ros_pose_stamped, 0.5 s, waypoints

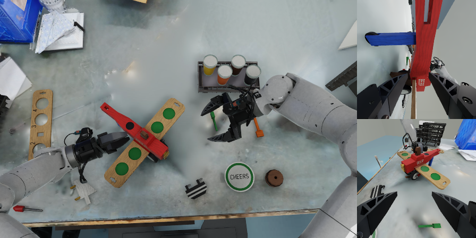R 418 -111 134, -14 78 -61, 98 18 0, 82. L 407 171 87, 32 -95 0, -1 0 100, 59. Camera 120 6 1026, 34 -2 -94, -5 -100 0
right_pose: {position: {x: 0.4181, y: -0.1106, z: 0.1339}, orientation: {x: -0.576, y: -0.689, z: -0.282, w: 0.337}}
right_gripper: {position: 0.0816}
left_pose: {position: {x: 0.4067, y: 0.1707, z: 0.0871}, orientation: {x: 0.698, y: 0.114, z: 0.118, w: 0.697}}
left_gripper: {position: 0.0588}

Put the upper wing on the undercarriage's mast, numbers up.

right_pose: {position: {x: 0.4182, y: -0.1103, z: 0.1341}, orientation: {x: -0.576, y: -0.689, z: -0.282, w: 0.336}}
right_gripper: {position: 0.0831}
left_pose: {position: {x: 0.4039, y: 0.1807, z: 0.0984}, orientation: {x: 0.694, y: 0.120, z: 0.116, w: 0.701}}
left_gripper: {position: 0.0600}
